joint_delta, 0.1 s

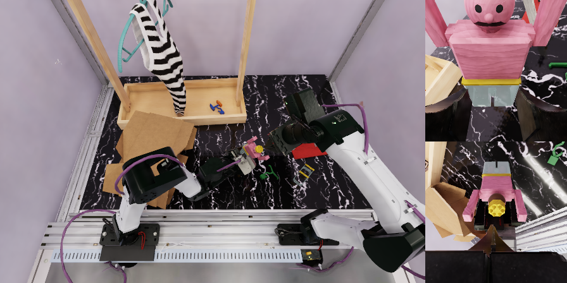R joints 25 69 74 -67 -1 79, 235 -152 239, 43 22 -88, -70 -53 -47, 0. L joints -61 118 41 75 -8 27, 282 -106 93, 61 -79 -4, -71 -53 -46, 54. Camera -118 7 853, 51 2 -86, 0 -100 -2

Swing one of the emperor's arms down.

R496505480542475497500 L500496499503500497460
